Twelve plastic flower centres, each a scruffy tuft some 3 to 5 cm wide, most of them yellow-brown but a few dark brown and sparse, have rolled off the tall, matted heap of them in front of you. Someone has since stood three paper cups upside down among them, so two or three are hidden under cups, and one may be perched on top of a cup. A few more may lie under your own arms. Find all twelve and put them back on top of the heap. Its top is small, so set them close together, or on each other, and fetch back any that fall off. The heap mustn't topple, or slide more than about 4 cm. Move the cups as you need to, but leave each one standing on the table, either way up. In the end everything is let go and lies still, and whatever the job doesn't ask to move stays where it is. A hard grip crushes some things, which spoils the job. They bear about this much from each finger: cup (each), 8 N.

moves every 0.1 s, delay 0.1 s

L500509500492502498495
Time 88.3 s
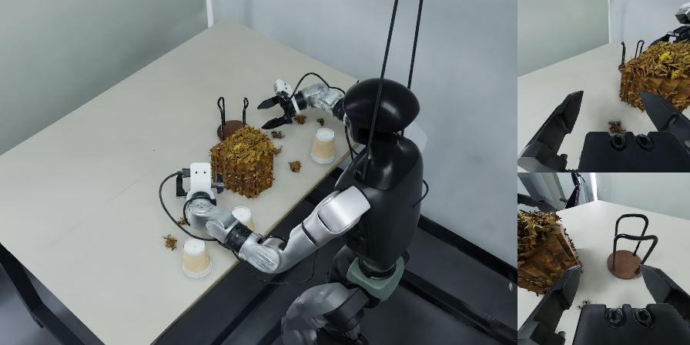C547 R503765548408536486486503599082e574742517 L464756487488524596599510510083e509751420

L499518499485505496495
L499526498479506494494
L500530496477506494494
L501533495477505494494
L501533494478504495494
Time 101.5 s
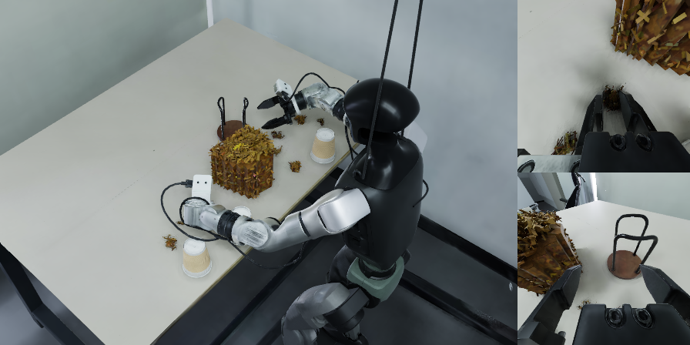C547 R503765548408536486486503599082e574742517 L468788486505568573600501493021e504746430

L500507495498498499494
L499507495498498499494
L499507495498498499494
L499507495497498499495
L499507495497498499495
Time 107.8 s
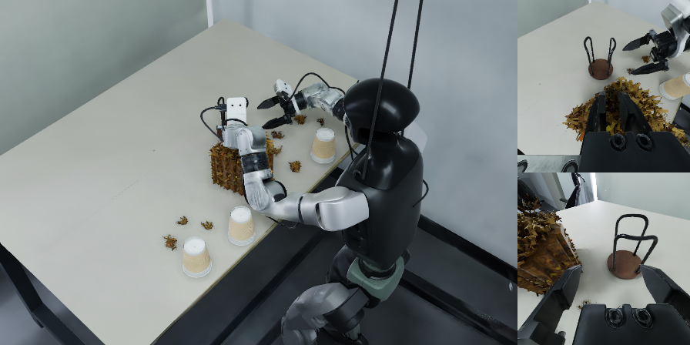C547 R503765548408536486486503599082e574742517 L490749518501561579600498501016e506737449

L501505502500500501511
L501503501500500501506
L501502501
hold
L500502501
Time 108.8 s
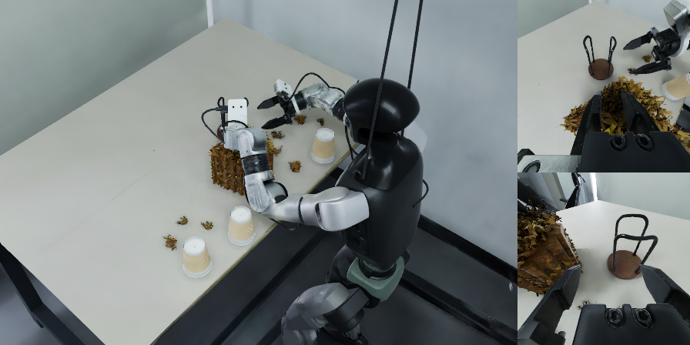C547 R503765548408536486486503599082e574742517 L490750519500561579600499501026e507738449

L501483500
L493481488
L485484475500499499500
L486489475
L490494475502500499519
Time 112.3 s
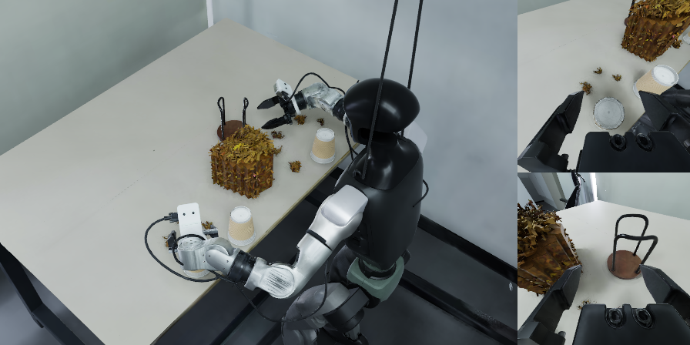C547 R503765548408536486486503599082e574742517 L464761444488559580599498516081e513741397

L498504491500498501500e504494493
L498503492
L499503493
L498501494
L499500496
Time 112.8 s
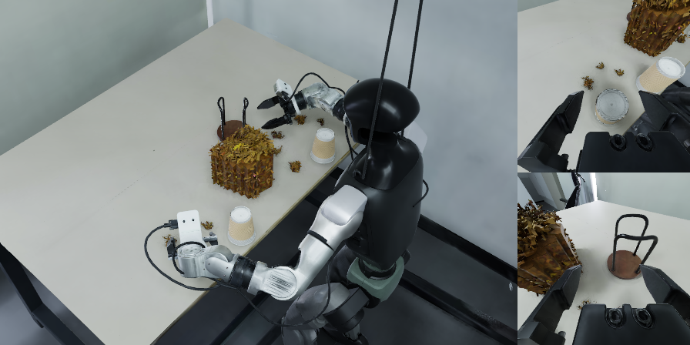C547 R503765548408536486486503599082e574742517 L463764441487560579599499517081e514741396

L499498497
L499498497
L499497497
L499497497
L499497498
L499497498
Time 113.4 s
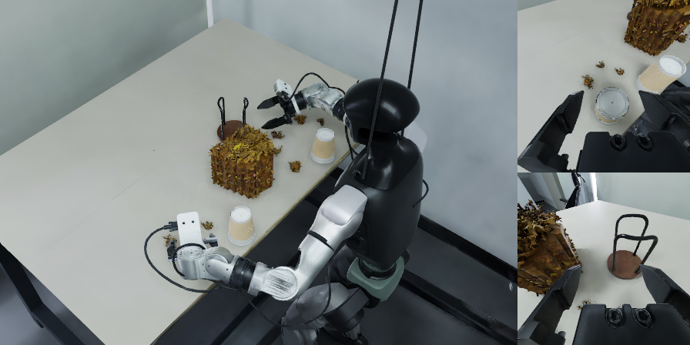C547 R503765548408536486486503599082e574742517 L463764440487560579598499517081e514741395

L499498499
hold
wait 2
L501509502
L503518504
L503527504499500500495
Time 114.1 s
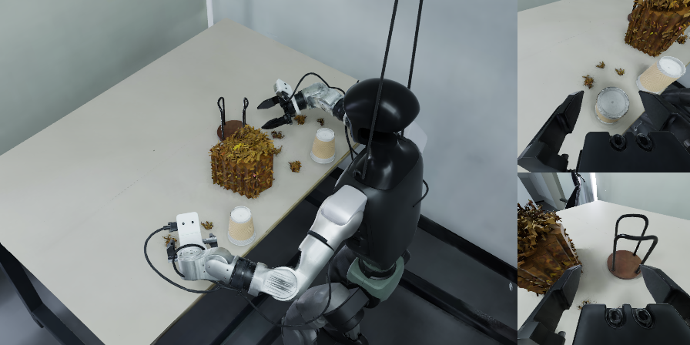C547 R503765548408536486486503599082e574742517 L463764440486559580598499518081e514741395

L502532502498500500495
L501527501498500500495
L501521501499501500495
L501512501499501500495
L501507501499501500495
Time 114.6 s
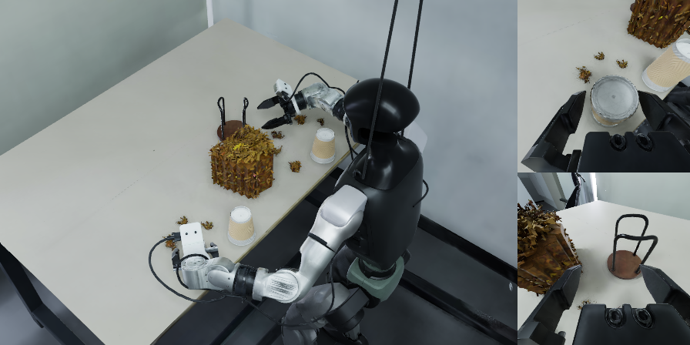C547 R503765548408536486486503599082e574742517 L464774441486559579598498519074e516745397

L501504502499501500495
L501503502499501500495
L501503502499501500495
L502502502500501500495
L501501502500501500495
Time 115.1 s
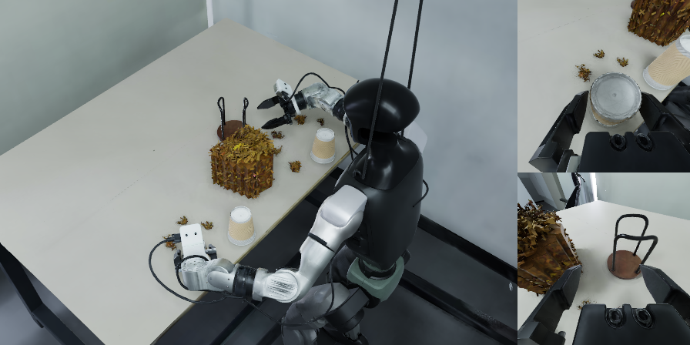C547 R503765548408536486486503599082e574742517 L464775441486560579598498519066e516746397

L501501501500501500495
L500501501500500500495
L500501500500500500495
hold
hold
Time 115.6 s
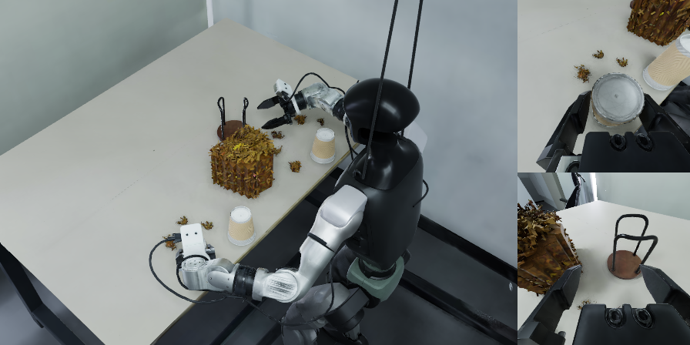C547 R503765548408536486486503599082e574742517 L464775441486560579598498518059e516746397

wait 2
L500492500
L500484500
L500472500
L500463500
L500473500
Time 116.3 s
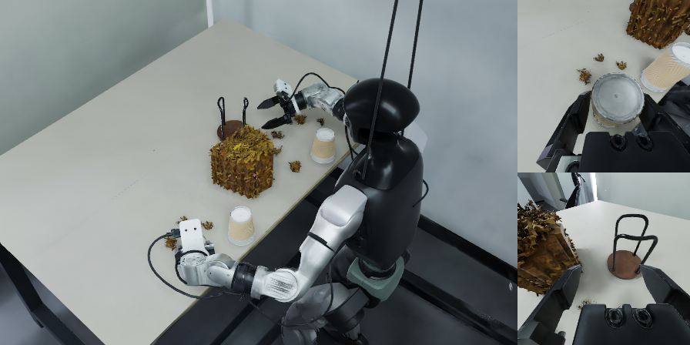C547 R503765548408536486486503599082e574742517 L464770441486561578598499518059e515744396

L501485501
L501495501
L500496500
L499496499
L499496499
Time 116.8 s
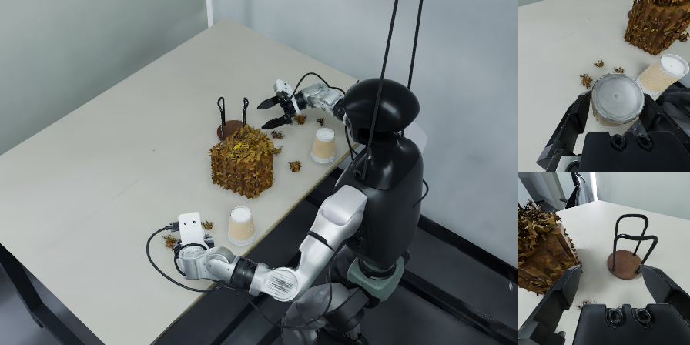C547 R503765548408536486486503599082e574742517 L464766441487560579598498518059e515742395

L499497500
hold
hold
hold
L490502488500493500500
L480505477500487500500
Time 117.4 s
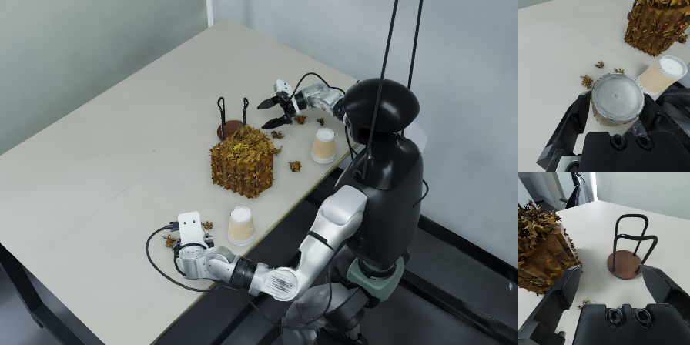C547 R503765548408536486486503599082e574742517 L464765441486560579598498519059e515741395

L482505479500488500500
L481506476499487501500
L478506473499486501500
L479506474499486501500
L479508472498485500500
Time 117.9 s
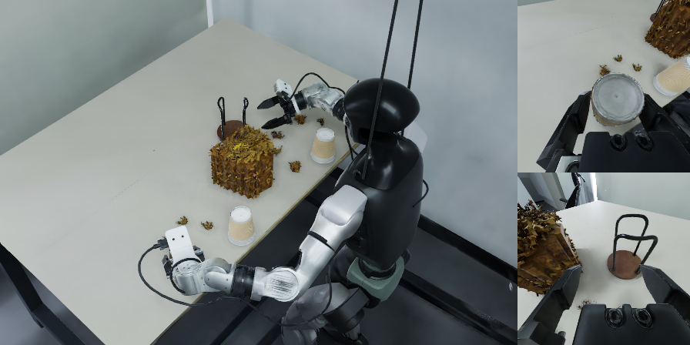C547 R503765548408536486486503599082e574742517 L455767431471559575593497538059e514741395

L478508469498483501500
L481507474498486500500
L482511475499486500500
L482515475499485500500
L488520480498488500500
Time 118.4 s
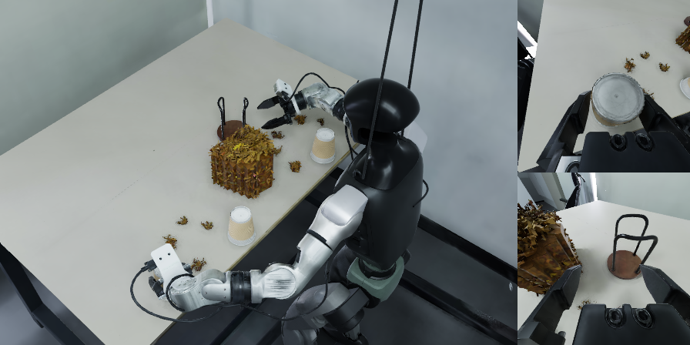C547 R503765548408536486486503599082e574742517 L446769420454559567582498558059e513740397

L495521489498494499500
L500515497
L500509500
L502507501498501499522
L502506501498501499522
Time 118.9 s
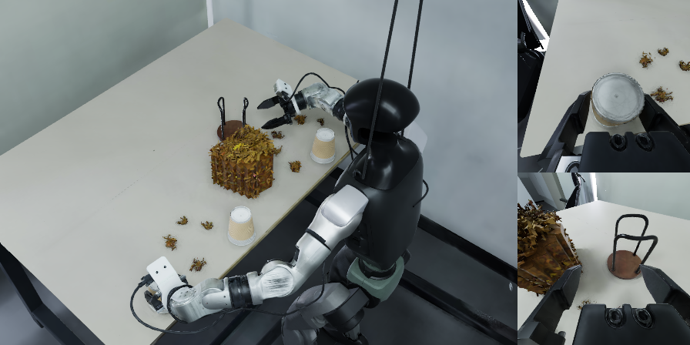C547 R503765548408536486486503599082e574742517 L444774416449559562576498565062e512741398

L502505502498501500514
L502504502
L501503502
hold
hold
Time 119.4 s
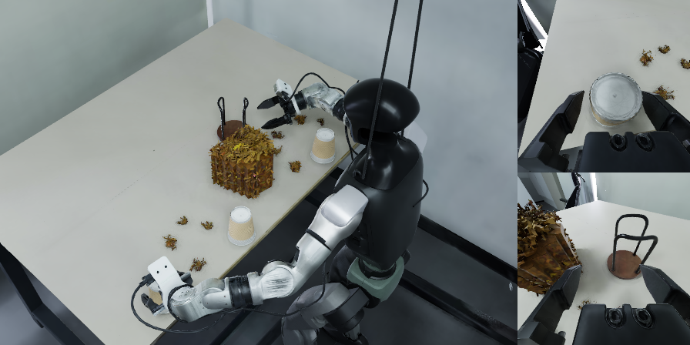C547 R503765548408536486486503599082e574742517 L444775416449560562577499564080e512742398

L500491500
L500481500
L500466500
L499455501
L499466502
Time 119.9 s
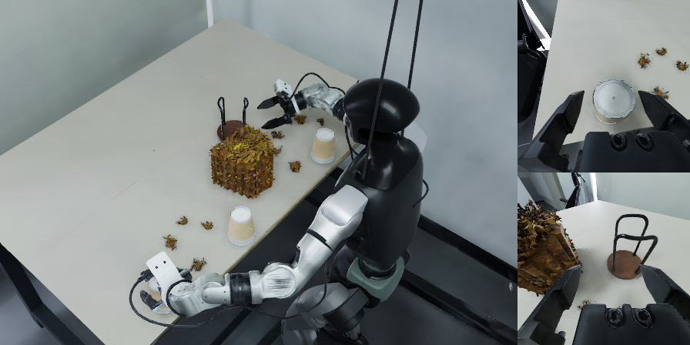C547 R503765548408536486486503599082e574742517 L444769415449561560577500564080e513740396

L499482502
L500495501
L499495500
L499495500
L499496500
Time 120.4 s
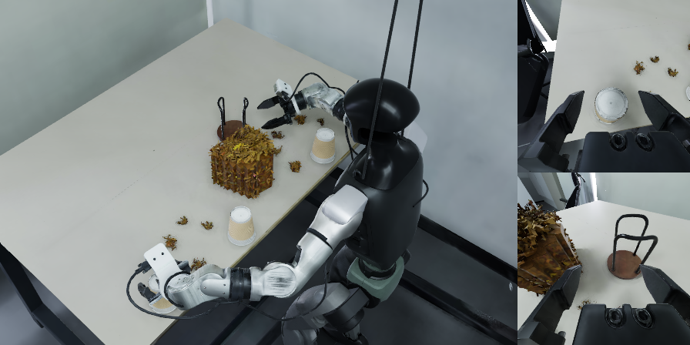C547 R503765548408536486486503599082e574742517 L444764416449561561577499564080e512737395

L499496500
L500498500
hold
hold
hold
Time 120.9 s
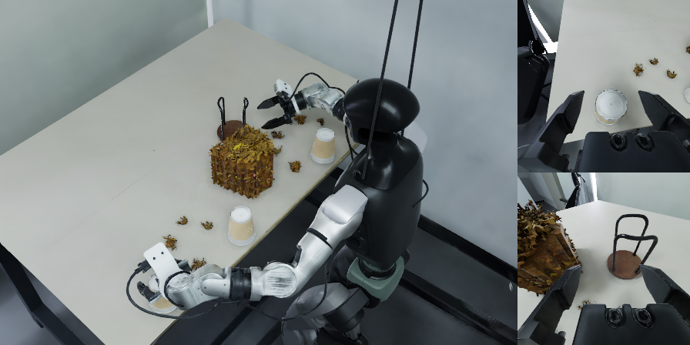C547 R503765548408536486486503599082e574742517 L444763416449560562576499564080e513737395

hold
L507495512500503500495
L514489524500506500495
L512489522501505500494
L515497524502505500494
L520505526502505501494
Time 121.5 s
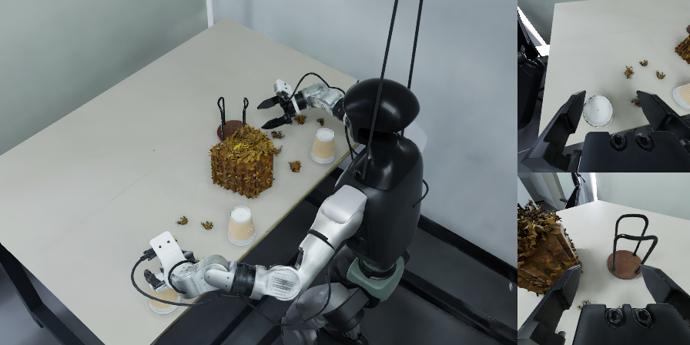C547 R503765548408536486486503599082e574742517 L448760422452560564580499560074e515738393

L525508532502507501494
L523513528501506501494
L522520523501504501494
L521525518500502500494
L515518513500501500494
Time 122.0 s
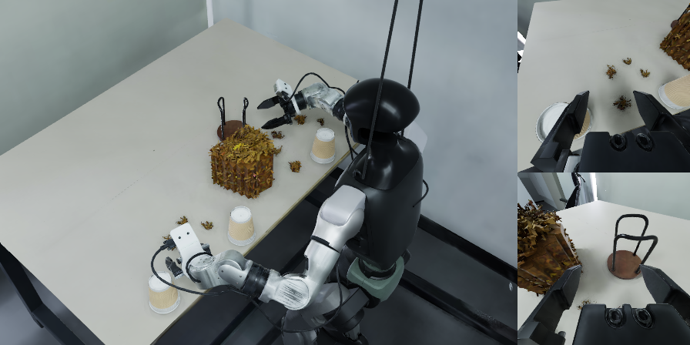C547 R503765548408536486486503599082e574742517 L458767433457559568584498554064e520745393

L509517508499501500494
L506519504499500500494
L506521503499500500494
L504519502499500500494
L503515502
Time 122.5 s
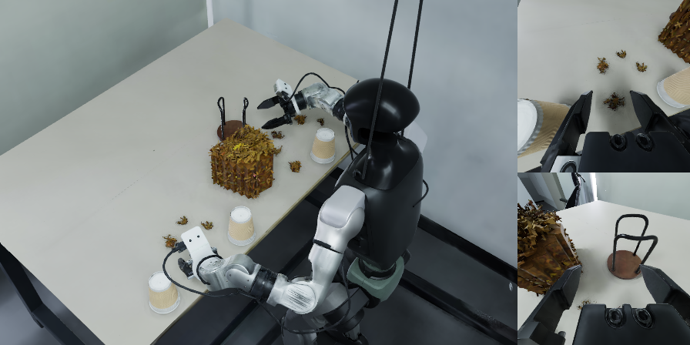C547 R503765548408536486486503599082e574742517 L462774436458559569585498553054e524750393

L503513501
L503512500
L503512500
L502512500
L502512500
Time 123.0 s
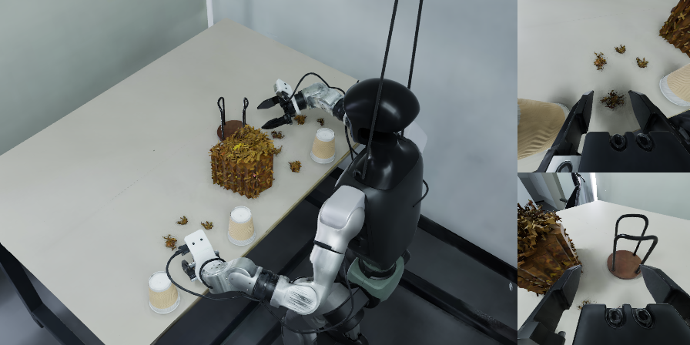C547 R503765548408536486486503599082e574742517 L463778437458559569585498553051e526751394

L502509500
L502506500
L501505500
L501504500
L501504500
L501504499
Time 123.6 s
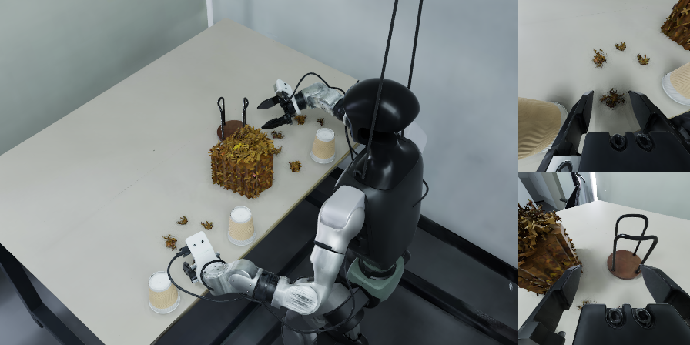C547 R503765548408536486486503599082e574742517 L463780437458559569585498553051e526752394

L501503499
hold
hold
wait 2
L501511502499501500495
L501522504499501500495
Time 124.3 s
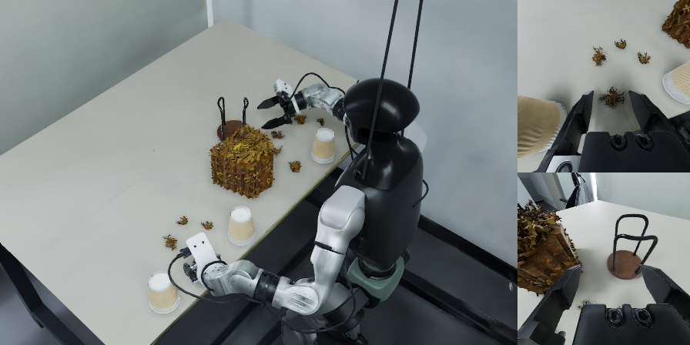C547 R503765548408536486486503599082e574742517 L464781437458560569585498553051e526753395

L501525504500500500494
L500519503500500501494
L499510502500501501494
L499503502500501501494
L501503501500500499494
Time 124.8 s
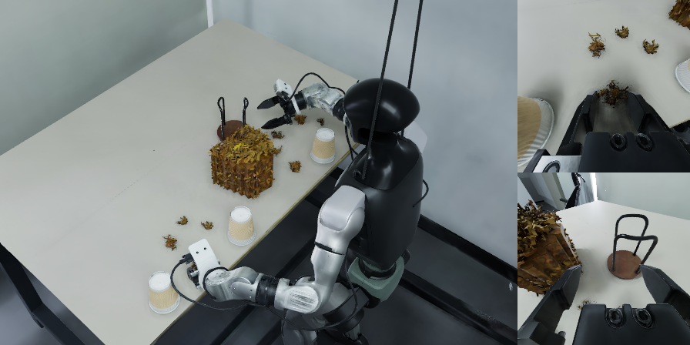C547 R503765548408536486486503599082e574742517 L463788438458559569585500553041e527755397

L502502500500500499494
L502502501500500498494
L502502501500500498494
L502502501500500498494
L502502500500500499494
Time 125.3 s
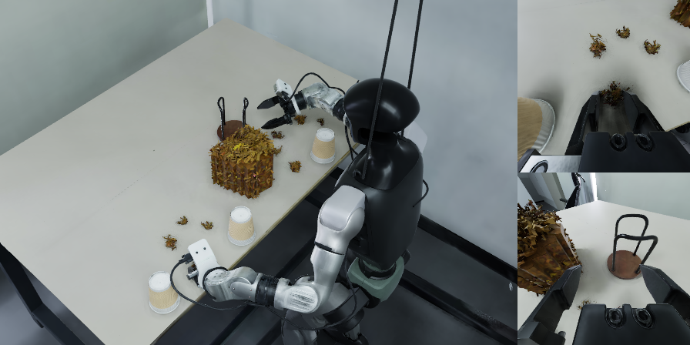C547 R503765548408536486486503599082e574742517 L463788438457559569585500553031e527755397

L502502500500500499494
L502502500500500499494
L501502500500500499494
L501502500500500499494
L501502499500500499494
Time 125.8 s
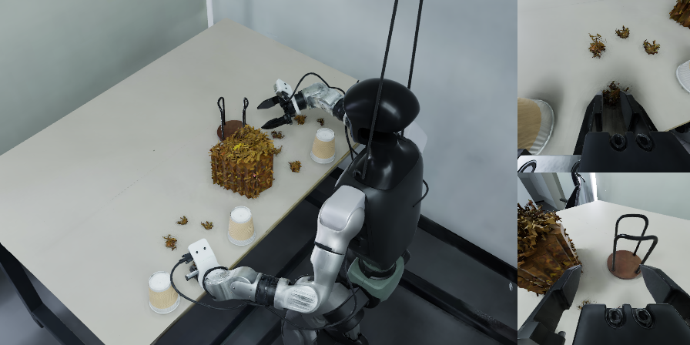C547 R503765548408536486486503599082e574742517 L463788438458559569585500553022e527755397

L501502499500500499494
L501502499500500500494
L501501499500500500494
L501501500500500500495
L500501499499500499495
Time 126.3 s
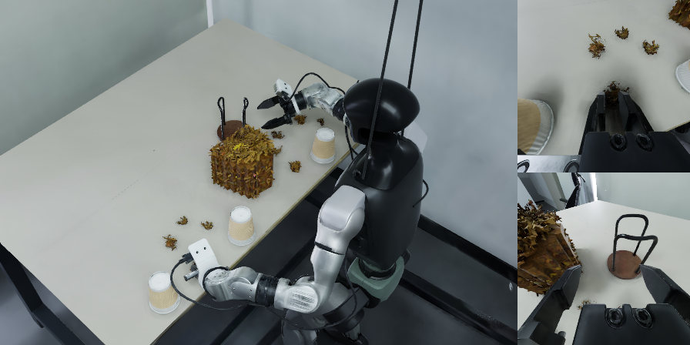C547 R503765548408536486486503599082e574742517 L463788438458559569585500552017e527755397

L500497499499500499507
L500494500
L500486500
L499478500
L497468500
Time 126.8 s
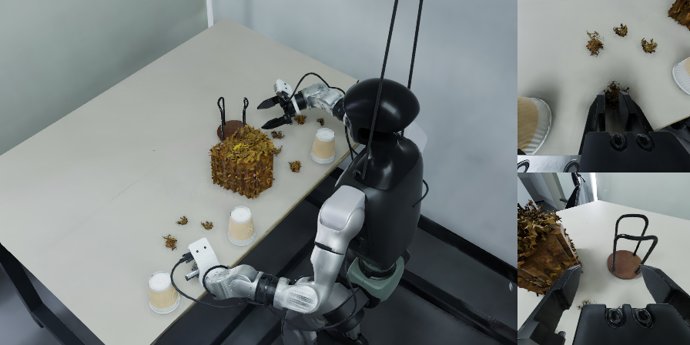C547 R503765548408536486486503599082e574742517 L465788438460562568585497553017e527754396

L493458502502500505500
L492465502502500506500
L493477502502500505500
L494486502502500505500
L493487502501500505500
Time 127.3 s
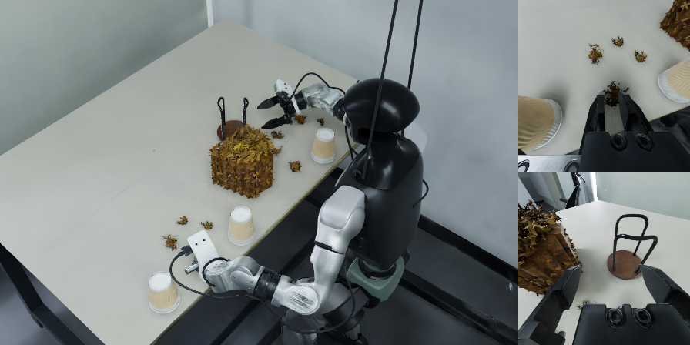C547 R503765548408536486486503599082e574742517 L465780437461563567585496553017e526752394

L493487502501500506500
L493487501501500505500
L494489502502500505500
L496493502501501503500
L498496501
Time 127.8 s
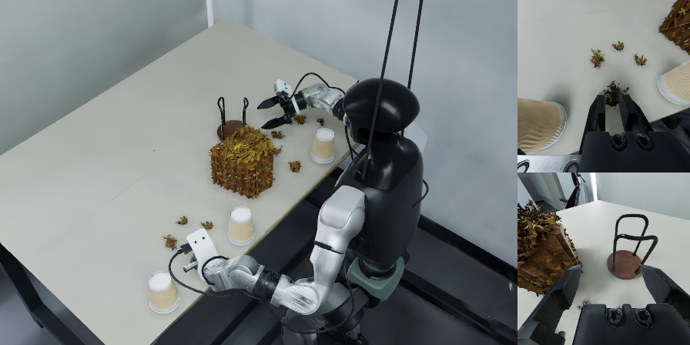C547 R503765548408536486486503599082e574742517 L464778438459561568585498553017e526751394

hold
hold
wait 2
L502493513501503500500
L504486526501505500500
L506487527501506500500
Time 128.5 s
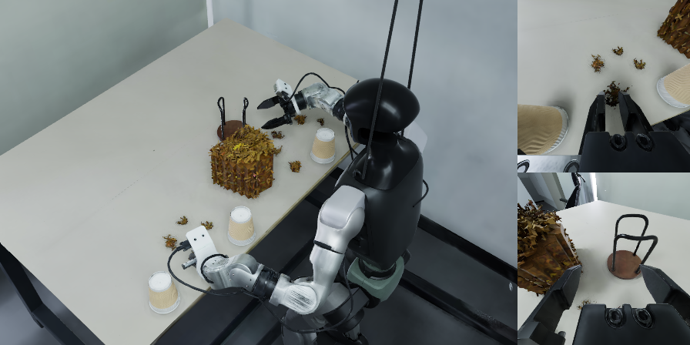C547 R503765548408536486486503599082e574742517 L463775440459559570586499551017e525751394

L508488529501507500500
L508488532501508500500
L509484538502509501500
L508490528501507500500
L509491528501507499500
